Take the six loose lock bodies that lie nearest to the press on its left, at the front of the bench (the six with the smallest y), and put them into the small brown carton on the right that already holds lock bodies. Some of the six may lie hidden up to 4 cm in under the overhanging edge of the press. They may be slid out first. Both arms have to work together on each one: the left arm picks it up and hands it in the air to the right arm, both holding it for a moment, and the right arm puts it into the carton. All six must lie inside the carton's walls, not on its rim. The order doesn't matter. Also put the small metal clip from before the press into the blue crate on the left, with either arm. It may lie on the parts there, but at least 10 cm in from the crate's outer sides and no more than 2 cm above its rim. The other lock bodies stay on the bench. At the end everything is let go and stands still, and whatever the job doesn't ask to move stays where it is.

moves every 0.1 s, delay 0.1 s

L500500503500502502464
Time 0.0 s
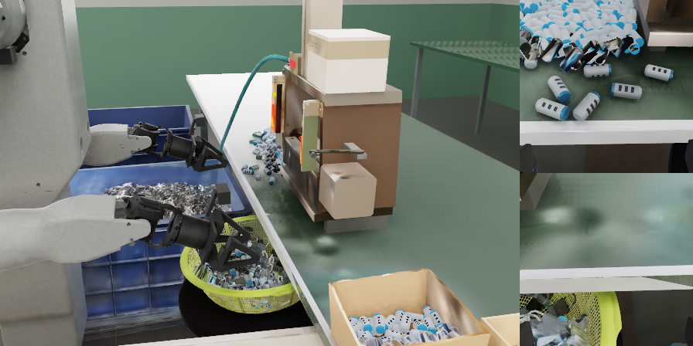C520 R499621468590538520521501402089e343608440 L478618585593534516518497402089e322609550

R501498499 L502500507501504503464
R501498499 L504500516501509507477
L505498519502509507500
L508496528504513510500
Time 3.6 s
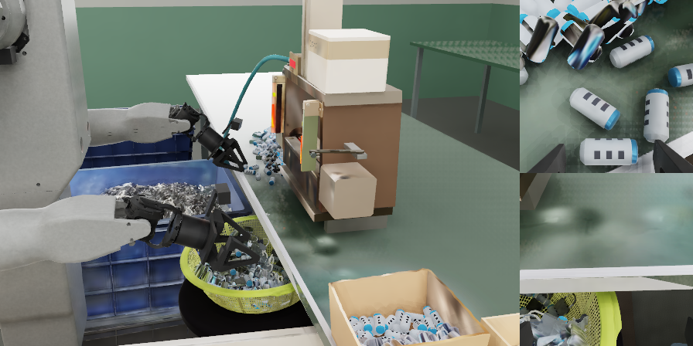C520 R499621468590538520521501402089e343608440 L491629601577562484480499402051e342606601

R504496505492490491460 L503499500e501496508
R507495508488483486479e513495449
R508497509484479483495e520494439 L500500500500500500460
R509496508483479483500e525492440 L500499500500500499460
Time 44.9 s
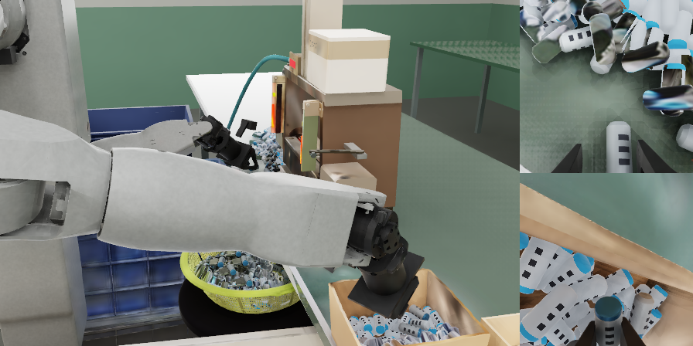C520 R555619414536585538559447561015e434547363 L497629603554565554570501429025e365618549

R501498500500500499517 L501500500500500499482
R500498499 L501500500500500500488
R500485498 L500500500500500500488e501500495
R499474498 L500499500500500500488e502499494
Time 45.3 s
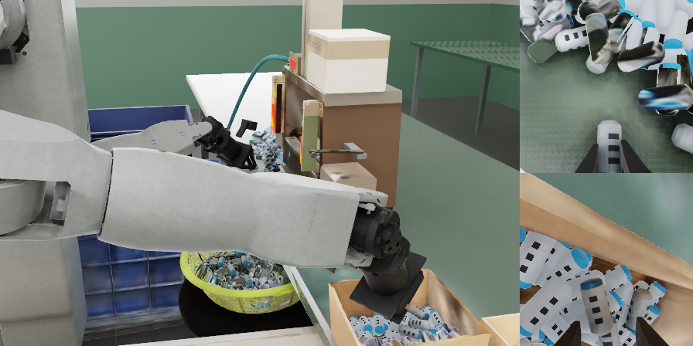C520 R555618414536585539559447561032e434547363 L498629603555564553570500428013e365618549

R497464500 L499492498
R499458498500500499500 L498484497
R492468516504495496500 L498478492499502499490
R484483534508491494500 L499473487499505498490
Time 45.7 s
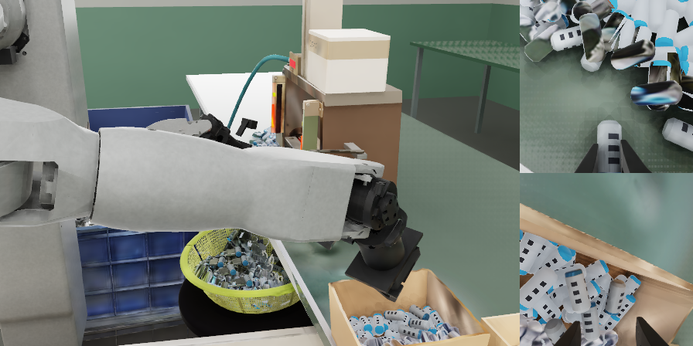C520 R554607416536584540558446561032e432543360 L498626601555565552569500427013e365618548

R473498552510487495500 L504479469498515497490
R465510558511486496500 L509487452496523495490
R463511566512484494500e492515501 L509495443495529495490
R464509565512484494500e494520504 L506500445496530496490
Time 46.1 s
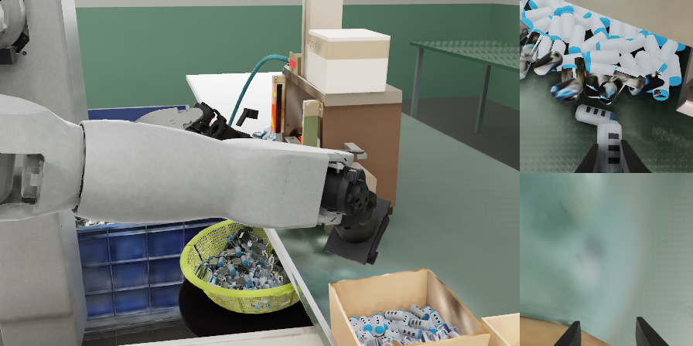C520 R545603435536573558542432560032e429542359 L502617584571563533548491413013e362618552

R463510569514484494500 L507498445497531495490e487495571
R461511571514484495500 L509495443497532494490e498492577
R463511568512484495500 L513494434496536492490e510487581
R465507567513484494500 L516492425495540491490e523483582
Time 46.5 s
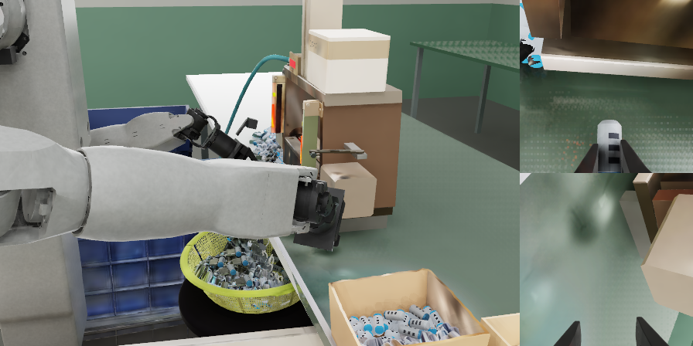C520 R532606462527557577522418553032e428551362 L504618563580560500513483402013e358617572

R468506567513485494500 L517492421494543491490e536480580
R470509566512486495500 L516494419494545491490e549477574
R477509555509490496500 L517493423494544491490e558476562
R485507544506494498500 L518492427495542491490e566476547
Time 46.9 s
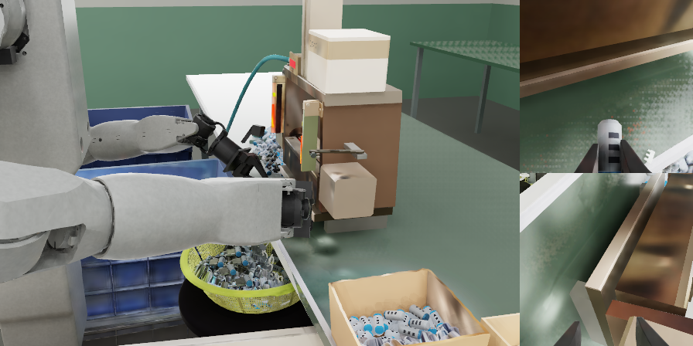C520 R520609487515542590505409541032e430563369 L508617536576551459467475409013e367612592

R494506527503497499500 L517492434495538492490e566478531
R500504515 L517492437495536492490e565480519
R504501507 L514493448496530493490e557484510
R504501503 L513493460498523494490e548487504
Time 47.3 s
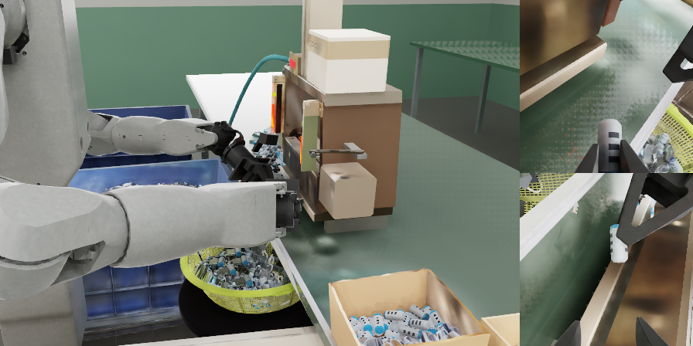C520 R515611499510537592502407537032e432570375 L511616517560543432438472427013e381607601

R503500501 L512493478499513495490e532491500
R503500500 L511492493500505497490
R503499500 L504495499
R503499499e504495499 L501498498
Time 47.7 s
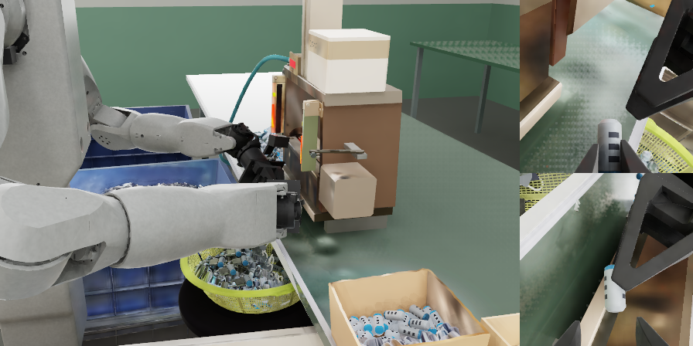C520 R516612499510537592502407537032e432570375 L515613507547537420422474443013e394603602

R503499499e504495498
R503497498
R503497499
hold
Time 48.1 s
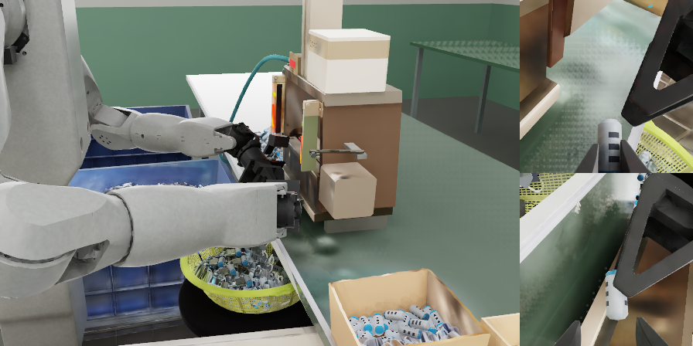C520 R515612500510537592502407537032e433570375 L515613506546537420422474443013e395603602

hold
hold
hold
hold
